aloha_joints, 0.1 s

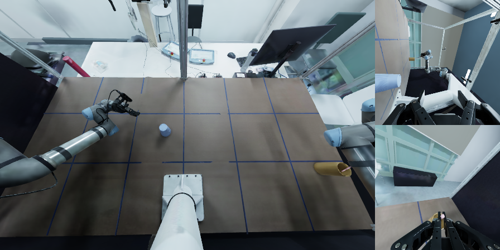R joints 86 -104 105 -128 93 94, 224 -991 279, -59 -56 -58, -81 42 42, 8. L joints -50 -116 -53 -103 -241 29, 508 293 244, -34 -87 35, 12 33 94, 87. Camera 191 -23 818, 35 -2 -94, -2 -100 1
[-0.880, -2.030, -0.930, -1.791, -4.208, 0.505, 1.00, 1.503, -1.810, 1.836, -2.230, 1.616, 1.635, 0.09]

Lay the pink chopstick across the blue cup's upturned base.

[-0.880, -2.030, -0.930, -1.791, -4.208, 0.505, 1.00, 1.546, -1.781, 1.865, -2.284, 1.589, 1.598, 0.00]
